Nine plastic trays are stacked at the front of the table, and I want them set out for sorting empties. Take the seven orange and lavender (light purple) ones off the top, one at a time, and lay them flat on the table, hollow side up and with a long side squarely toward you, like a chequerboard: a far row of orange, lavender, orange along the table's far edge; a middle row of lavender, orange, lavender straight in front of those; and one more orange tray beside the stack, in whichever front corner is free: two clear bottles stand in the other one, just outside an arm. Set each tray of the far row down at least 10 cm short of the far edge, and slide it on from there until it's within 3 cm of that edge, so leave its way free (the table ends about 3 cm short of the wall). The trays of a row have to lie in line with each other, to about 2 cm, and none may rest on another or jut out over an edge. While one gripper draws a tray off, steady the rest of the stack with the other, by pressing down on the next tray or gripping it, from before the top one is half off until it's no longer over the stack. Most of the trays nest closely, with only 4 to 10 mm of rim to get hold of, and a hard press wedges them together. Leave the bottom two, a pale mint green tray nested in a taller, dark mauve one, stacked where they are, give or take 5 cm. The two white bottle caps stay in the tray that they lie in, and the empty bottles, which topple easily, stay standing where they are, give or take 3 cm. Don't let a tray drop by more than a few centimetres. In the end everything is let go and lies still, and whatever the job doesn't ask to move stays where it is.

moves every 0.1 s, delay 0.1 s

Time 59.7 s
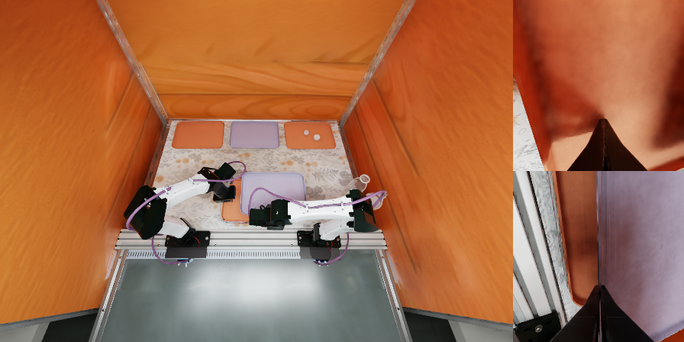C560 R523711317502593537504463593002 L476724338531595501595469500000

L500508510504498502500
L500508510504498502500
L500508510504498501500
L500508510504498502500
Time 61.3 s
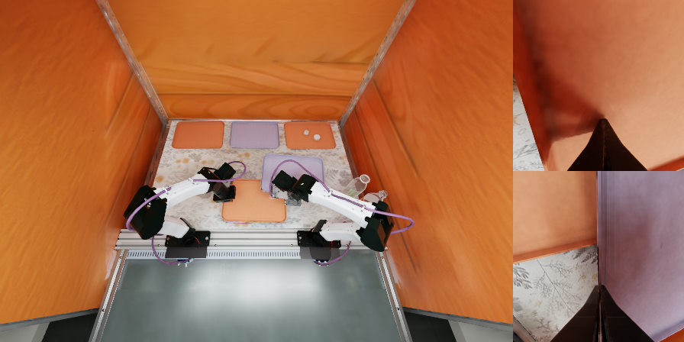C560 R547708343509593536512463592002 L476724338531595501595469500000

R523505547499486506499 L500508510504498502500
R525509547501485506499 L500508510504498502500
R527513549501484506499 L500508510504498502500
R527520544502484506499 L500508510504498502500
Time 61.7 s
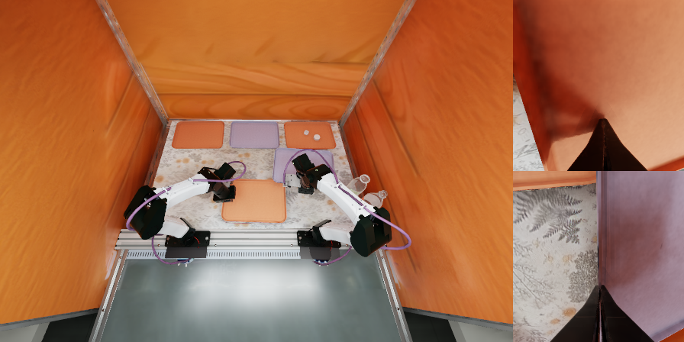C560 R565710356510594531512468594002 L476724338531595501595469500000

R528525539503484507499 L500508510504498502500
R524527532505485507499 L500508510504498502500
R523530526506485507499 L500508510504498502500
R519529523506486507499 L500508510504498502500
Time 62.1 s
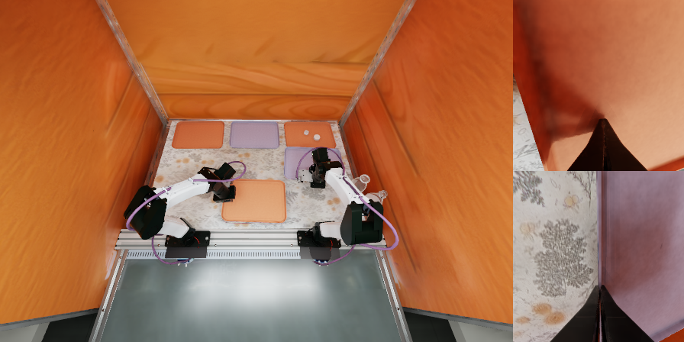C560 R580718363509596528510471595002 L476724338531595501595469500000

R518526523507487507499 L500508510504498502500
R509525523507488507499 L500496510504498502500
R502526521507489507499 L500484510504498502500
R493526518507490507499 L506471504505510507514
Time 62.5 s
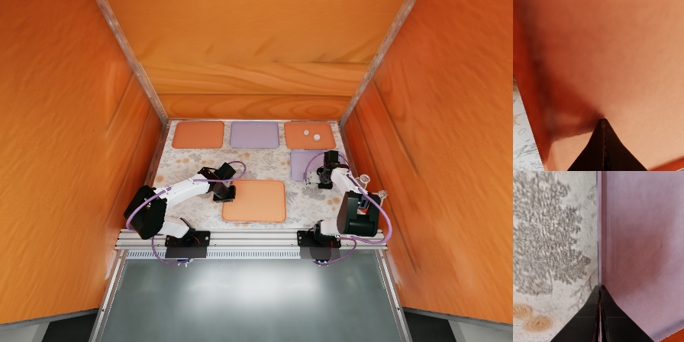C560 R588725365507596527508473596002 L476724338531595501595469500000

R490524515507491507499 L512459499506522511510
R489520513506492506499 L516461493508535515516
R489519509505493506499 L511473487507541520507
R490515507504494506499 L505488482509544524508
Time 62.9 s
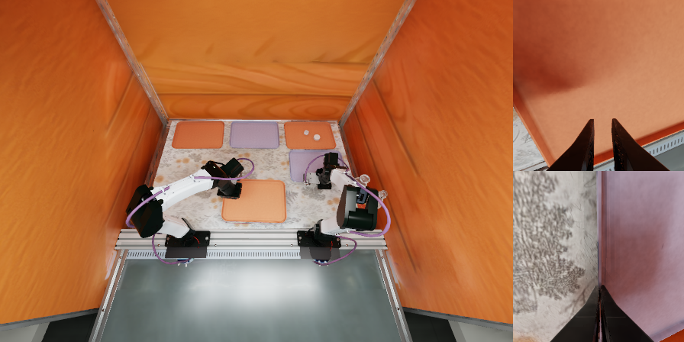C560 R589730368506595530505470595002 L484710335524597500593477471019

R490512504503494506499 L504493483513545524500
R490510503502494506499 L505496487517545521500
R490510502502494506499 L508497492520545518500
R490510503502494506499 L511498495522546517500
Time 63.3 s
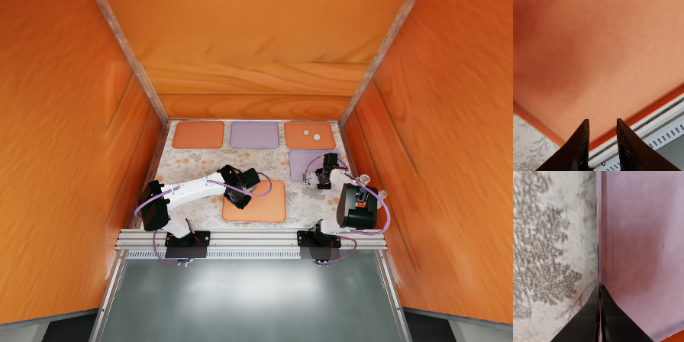C560 R589731368506595531505469595002 L488710325507600504570498429022

R490510502502494506499 L514497497523546515500
R490508502502495505499 L517496498523545514500
R491505501502496504499 L518495500523544513500
R493502502501497503514 L518495503521538511500
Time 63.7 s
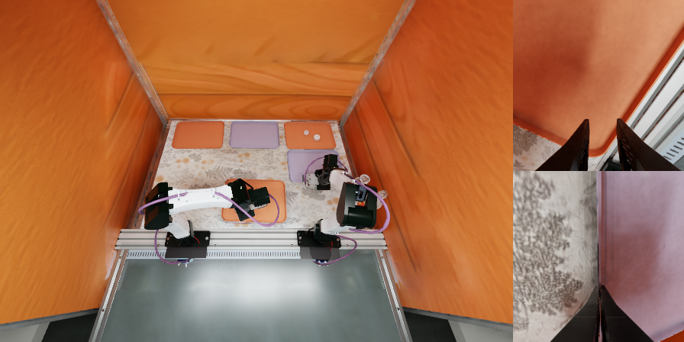C560 R587733369502595532502468595002 L492711318500598520527519406022

R495501502501498503513 L518495505520533509500
R496492499500499502510 L515494510515521505500
R498482496 L513494513511511502500
R500474495 L512495514509505500500
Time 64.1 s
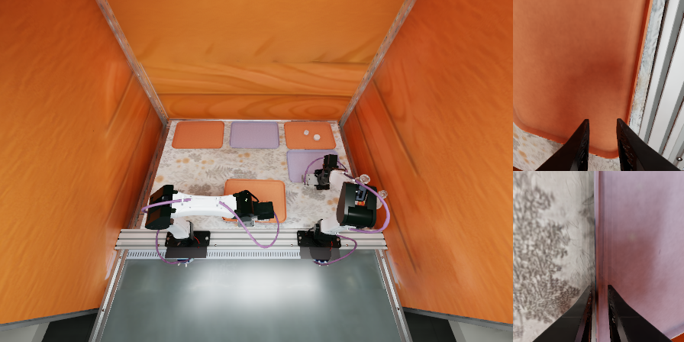C560 R586733369499594533500467594014 L493711316499595530499530405022

R501466495 L512495513507502499500
R501470497 L512495512506501498500
R501479496 L512495511506500498500
R501488494 L510497509505500498500
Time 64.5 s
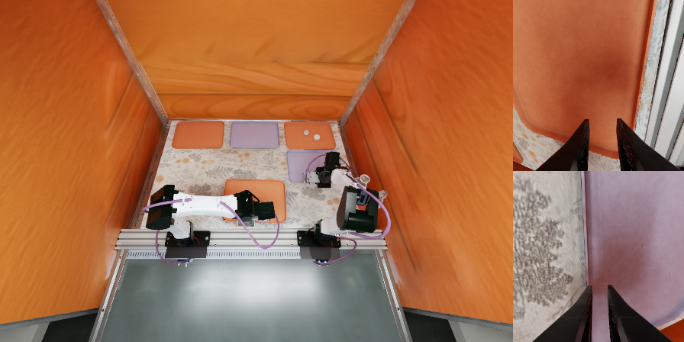C560 R586727370499594534500466594014 L494710317499594533497533406022

R501490495 L506498507504500498500
R501489497 L503499504
R502488498 L502499502
R502489498
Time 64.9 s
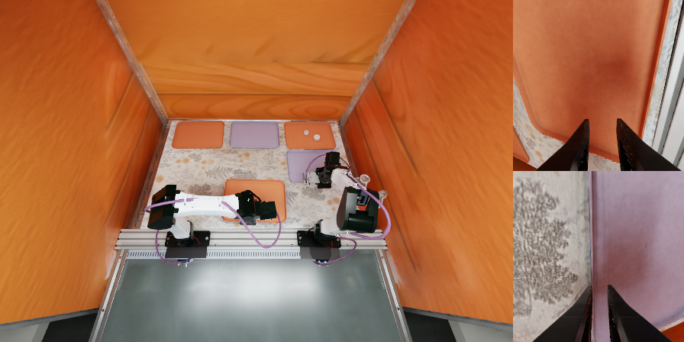C560 R586726369498595533500467595014 L496709319500593536497536407022

R502492499
R501497498
R501500498
hold
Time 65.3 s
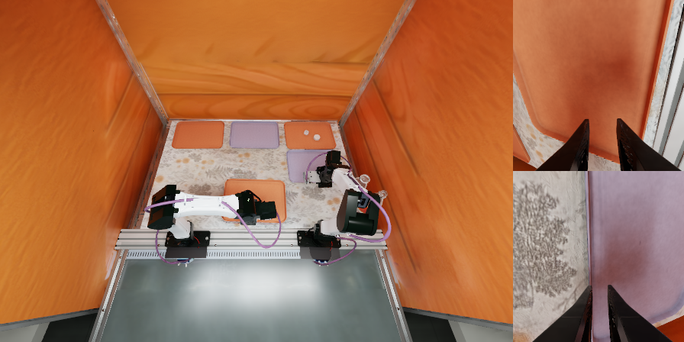C560 R586724368498594533500467594014 L496709319501593536497536407022

hold
R502500501
R502500501
R502500501
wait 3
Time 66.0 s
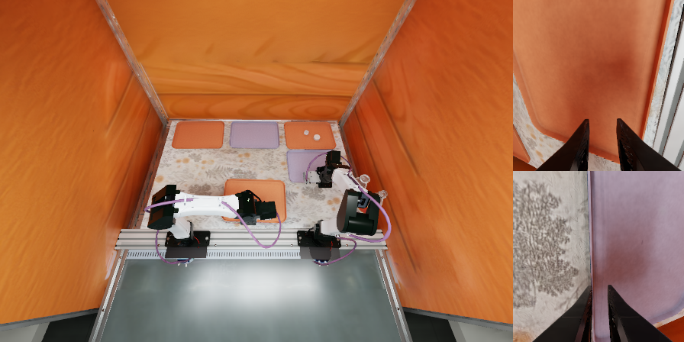C560 R586724368499595532501468595014 L496709319501593536497536407022

hold
hold
R493493495496510501496 L503505492
R485485490492519503500 L506510485
R475476483488532505494 L511517476
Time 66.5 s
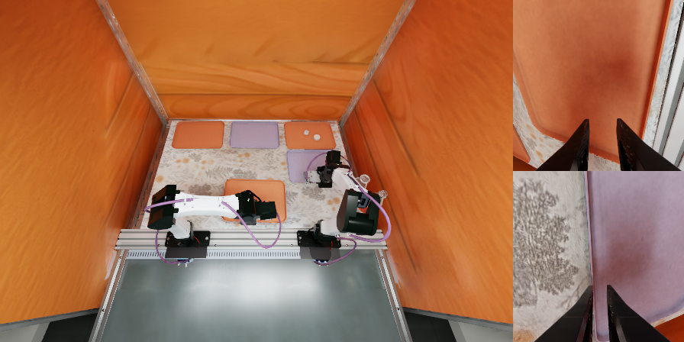C560 R586723368501595532506468595012 L496710318501593536497536407022

R468472475484541507500 L514524470499498501500
R466479466481548510493 L511528477499497501500
R468487460479552513500 L509527485499496500500
R468499457478553516500 L505523495500496499500
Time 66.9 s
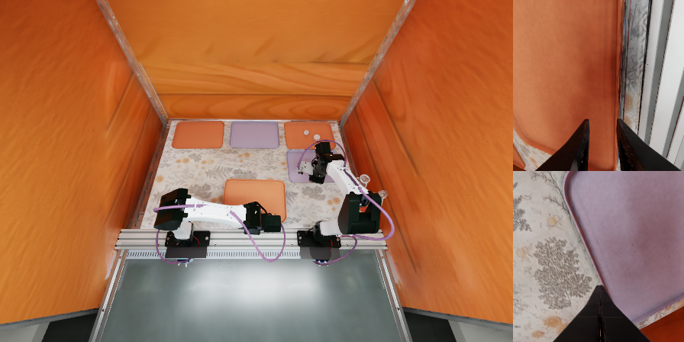C560 R575713366501597523540478589000 L501715311501593536495536407022

R466505458479553518500 L500522499500497500500
R462507461481553520500 L497521501
R458506464483552522500 L497518502
R457505466484551523500 L497514501
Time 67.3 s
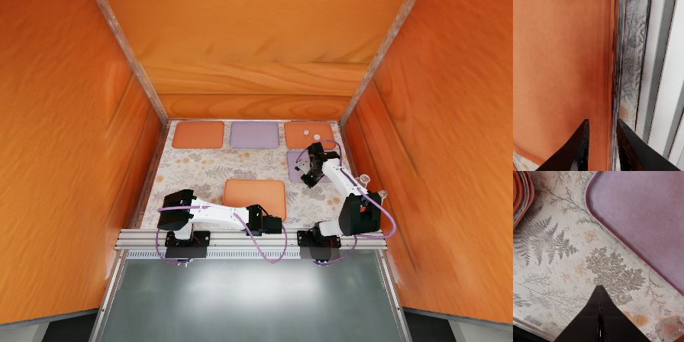C560 R565712356492599510584501554000 L502720310503593536497536407022

R457505464484550523500 L496512500
R461505467485544521500 L495510500
R465505472486538518500 L494510500500499503500
R476505482490525513500 L493509500500499503500
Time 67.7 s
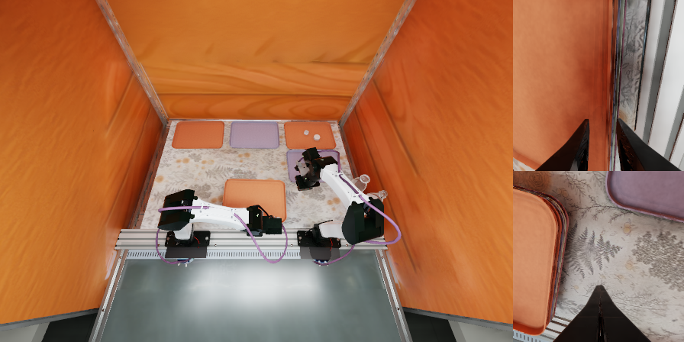C560 R555712347477597507597522512000 L503721310504593536498536407022

R484505489492515509500 L493509500500499504500
R489505494495507506500 L494508500500499503500
R491505495497502505500 L496505500
R492505495498500504500 L498502500
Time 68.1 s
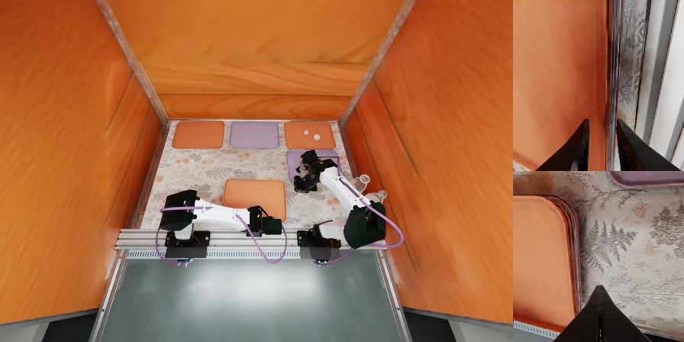C560 R553712346474596506596526498000 L502723310501593536497536407022

R493506495498499503500
R494504497499499503500
R495502499
R497501500
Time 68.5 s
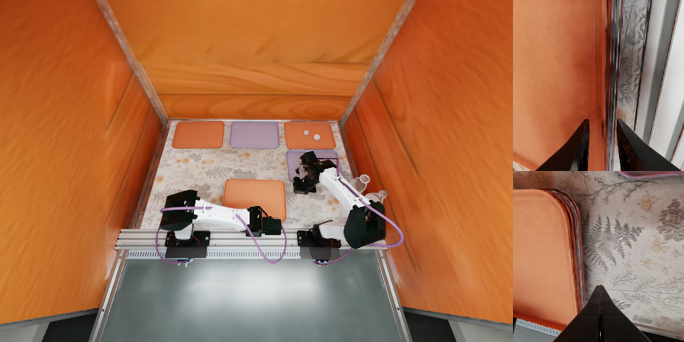C560 R551714344471596505596529497000 L501723310501593536498536407022

hold
hold
hold
hold
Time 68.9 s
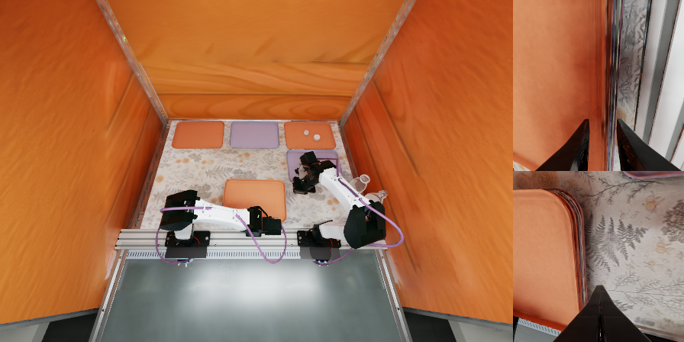C560 R551714344470595505595530497000 L501723310501593536498536407022

L500499500500500500478
L500499500500500500478
L500499500500500500493
hold
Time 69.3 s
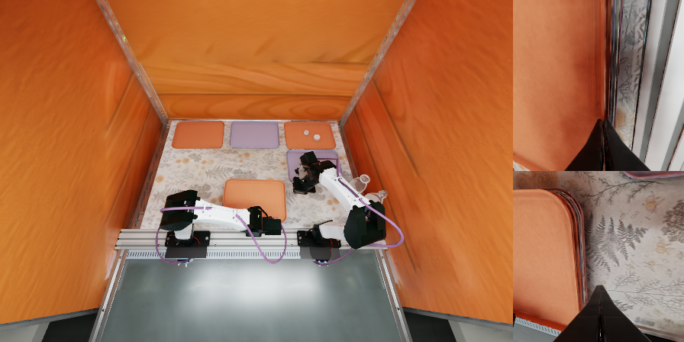C560 R551714344470595505595530497000 L501723310501593536497536407002

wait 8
L500491500501500500499
L500483500503500500499
L500476501504500500499
L500472502506500499499
L484477508505501500499
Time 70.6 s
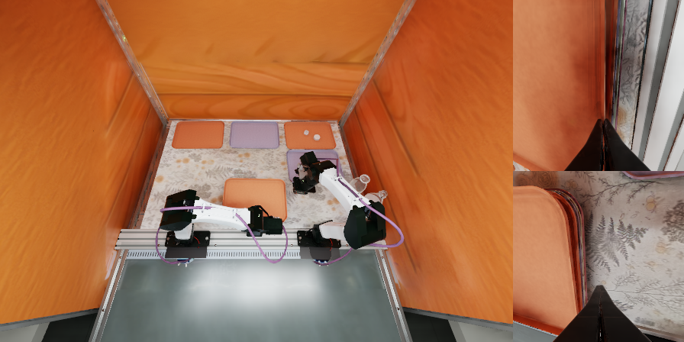C560 R551714344470595505595530497000 L502720310501593536499536407002

L468482514504501501499
R488504497 L450484522503501501499
R475507494 L440486526
R460511492 L444489525502502502499
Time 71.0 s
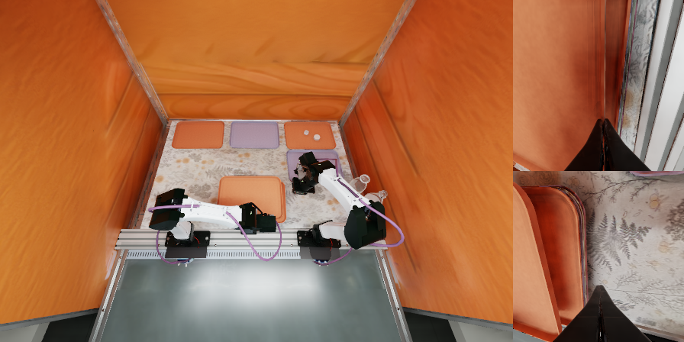C560 R547715342470595503595530500000 L491717314501593537501537407002

R452513494501503499500 L453491520501504502499
R458520499501506499500 L471494512501505502499
R466528504501508498500 L484497506501505502499
R480531507501509498500 L492498501501505502499
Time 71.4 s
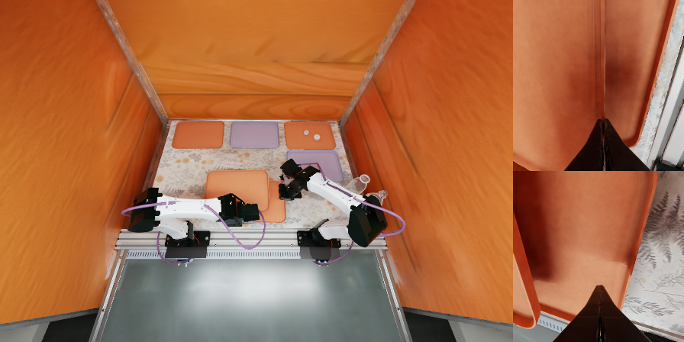C560 R532719337469595501595531504000 L481715319501593537502537407002

R487529509502508499500 L494499501501504502499
R492521509503506500500 L494499501501503501499
R495515509503505499500 L494499501501503501499
R496509509503504499500 L495498501
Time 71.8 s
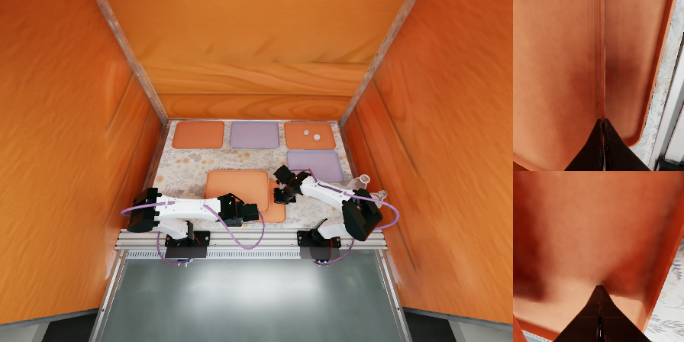C560 R530726336470595502595530500000 L480715319500593537499537407002

R498507509502503499500 L498497501
R500507507501503498500 L498498501
R501508506500503498500 L498499501
R502508505500503497500 L498500501
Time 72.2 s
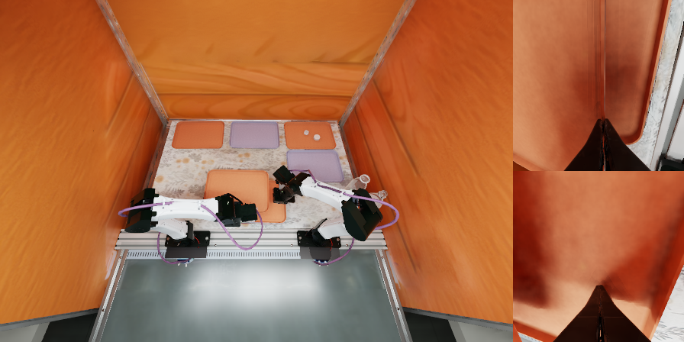C560 R529726337468595504595532500000 L480714319501593537498537407002

R502508505500502497500
R502507505500502497500
R502507505500502497500
R502507505500502497500
R502507505500502497500
R502507505500502497500 L499499505500495500499
R502507505500502497500 L498499509500490500499
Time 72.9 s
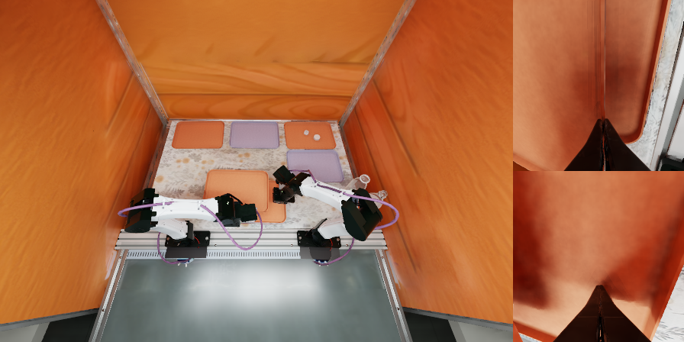C560 R529726337468595504595532499000 L479714319501593537498537407002

R502507505500501497500 L496498516500482500499
R502507505501501497500 L497498520500475500499
R502507505501501497500 L498497526500467499499
R502507505500501497500 L498496529500462499499
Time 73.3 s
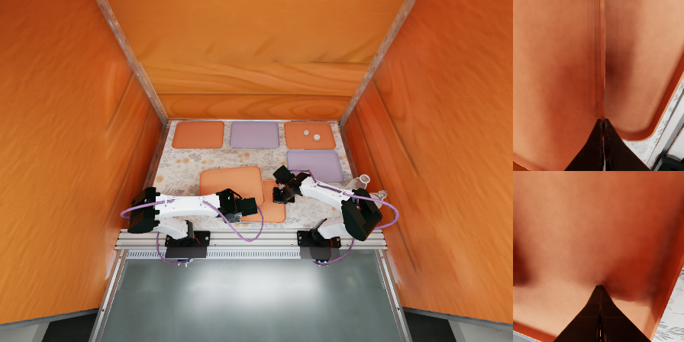C560 R529726337468595504595532499000 L477714324494593536513537408002

R502507505501501497500 L496496531500459499499
R502507505501501497500 L494497531500458499499
R502507505500501497500 L490498530499457499499
R502507505500501497500 L487499529498456500499
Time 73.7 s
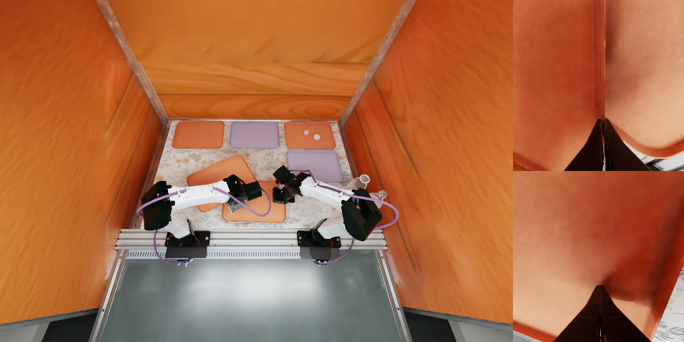C560 R529726337468595504595532499000 L475713336481593532549537421003

R502507505501501497500 L484500527498456500499
R502507505500501497500 L482501525497456500499
R502507505500501497500 L479503524496456500499
R502507505501501497500 L477503524495456499499
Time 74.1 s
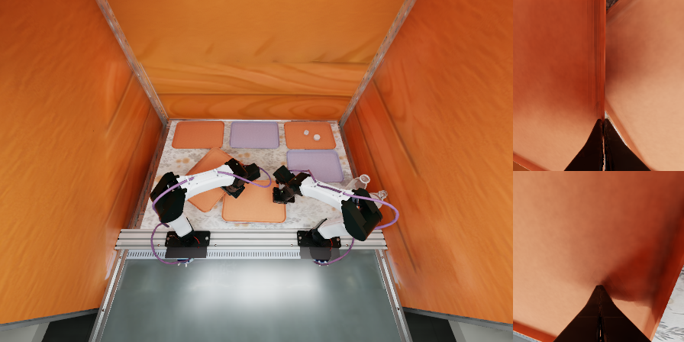C560 R529726337468595504595532499000 L469712348470592523579538452003

R502507505501501497500 L475504523495456499499
R502507505501501497500 L473504522495456499499
R502507505 L473504521494456500499
R502507505501501497500 L474505521494456499499
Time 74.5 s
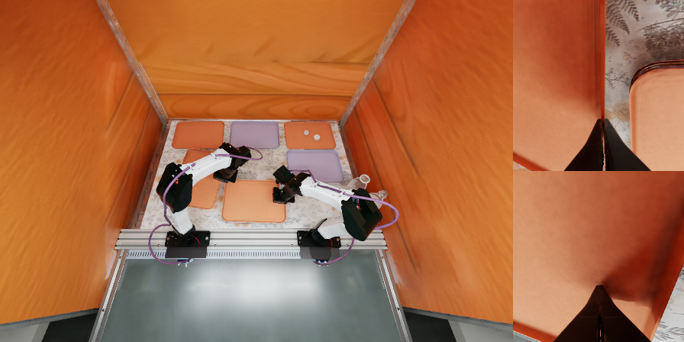C560 R529726337468595504595532499000 L458712362464593507593536497003

R502507505501501497500 L474505519493456499499
R502507505500501497500 L474506516493456499499
R502507505501501497500 L473508511492456499499
R502507505501501497500 L473510506492456498499
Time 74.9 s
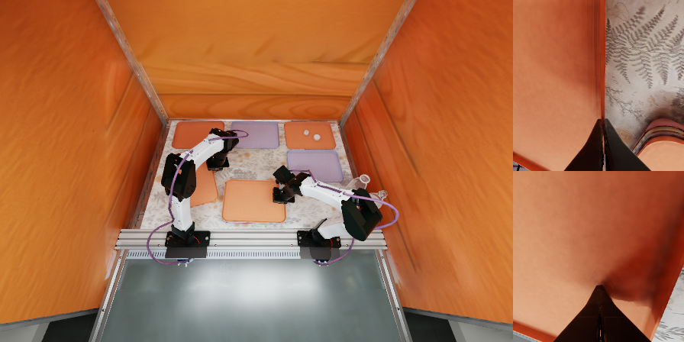C560 R529726337468595504595532499000 L447712374466594493586534538003

R502507505501501497500 L472512499491456498499
R502507505500501497500 L472512496492455497499
R502507505500501497500 L471514491492455497499
R502507505500501497500 L471516489492455496499
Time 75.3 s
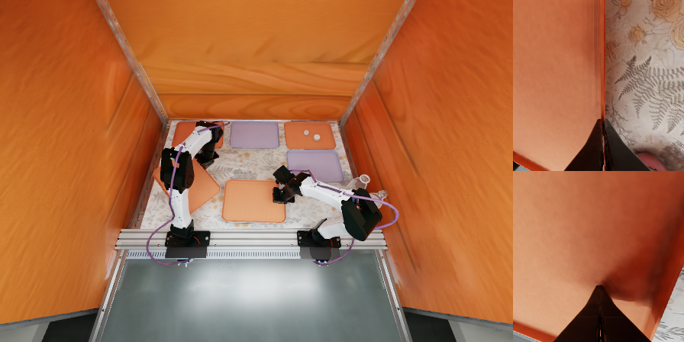C560 R529726337468595504595532499000 L434715378473594480562533572003

R502507505501501497500 L472518487492455496499
R502507505501501497500 L474519486492455495499
R502507505501501497500 L478522481492458495499
R502507505501501497500 L481525476492461494499
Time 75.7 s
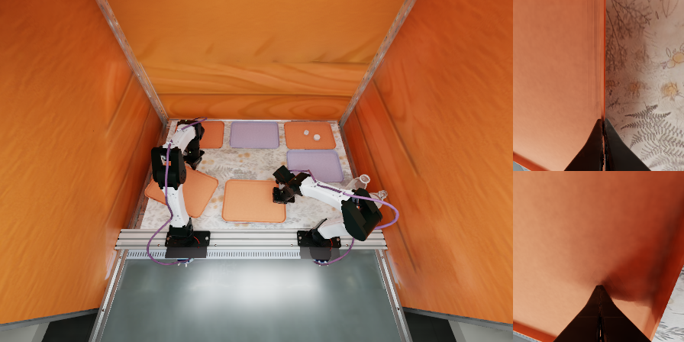C560 R529726337468595504595532499000 L420717377485595472526531591003

R502507505500501497500 L492529468492470494499
R502507505500501497500 L500528465495477494499
R502496505 L508526471499485494499
R502486505 L510521481503489494499
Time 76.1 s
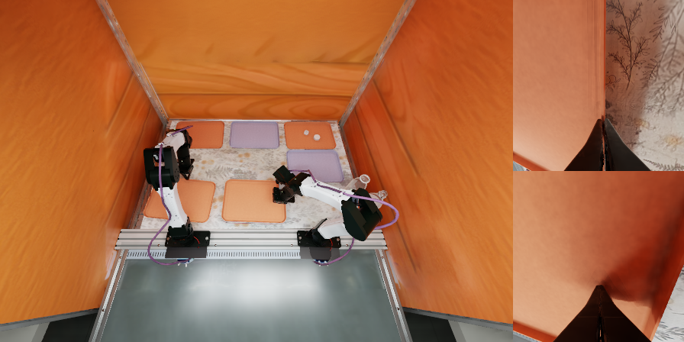C560 R529726337468595504595532499000 L414728364493592460504540592003

R504468502500502499516 L511519494505492495499
R505452500499502500516 L510521500504494495499
R513455490497502504518 L510518502503495495499
R519465480495502508507 L511515501501495494499
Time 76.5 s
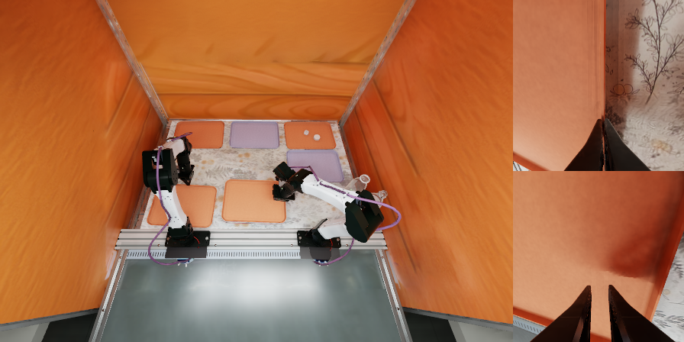C560 R528716339466594507594534499019 L414733363494593465502535594003

R519482479493502505500 L510511499500495494499
R513493482493500502500 L509509500500496495499
R506500486493498500500 L509508500500496495499
R505501490494498500500 L509507500500496496499
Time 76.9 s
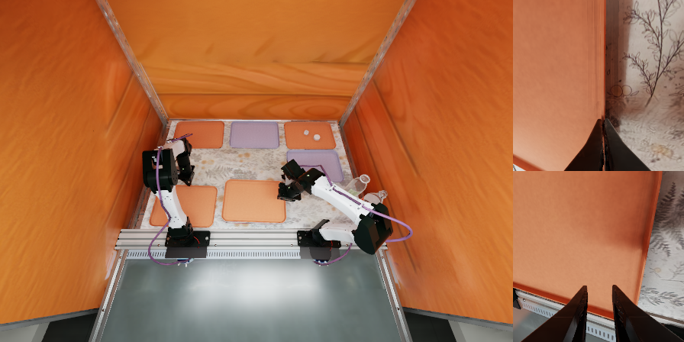C560 R532711336462592506592538496022 L414734362495594465501535594002

R504501492496498500500 L509507501500496496499
R504501494496499500500 L509506501500496496499
R503501495497499500500 L508505500499497496499
R502500497 L507505500499497497499
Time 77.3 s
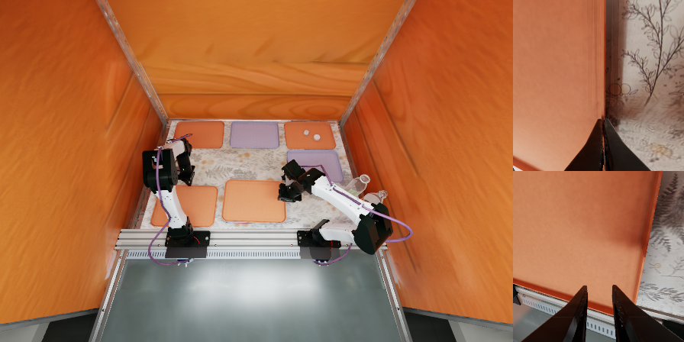C560 R532711334462592503592538495022 L415734363497594466500534594002

R501500498 L505504499498498498514
L504504498498499498513
L503503498498500498510
L501502498
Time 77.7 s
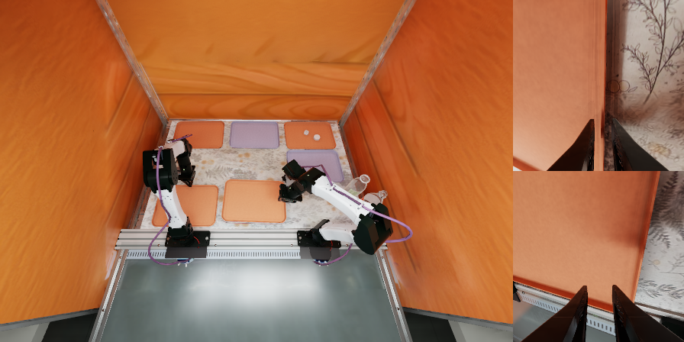C560 R533711333462592501592538496022 L416735363499594466498534594014

hold
hold
L500490500
L500480501
L499473502
